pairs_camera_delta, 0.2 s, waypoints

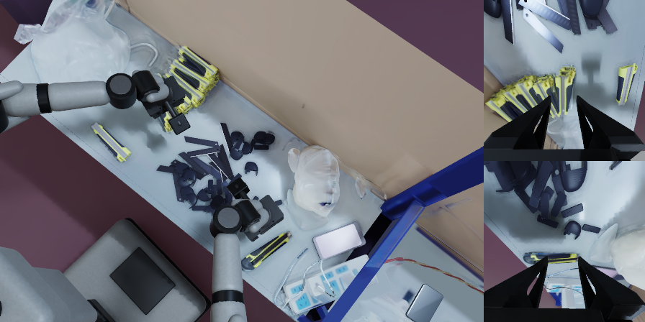R 52 160 1294, 12 30 95, 81 -58 8, 52. L -200 -142 1345, -1 24 97, -85 51 -13, 43. Camera 1368, 0 -24 -97

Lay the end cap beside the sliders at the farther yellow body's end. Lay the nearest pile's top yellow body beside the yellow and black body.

R: position x=-2 y=-8 z=+3 rotation rx=+1.0 ry=-0.5 rz=+5.2 grip=+1 | L: grip=+2
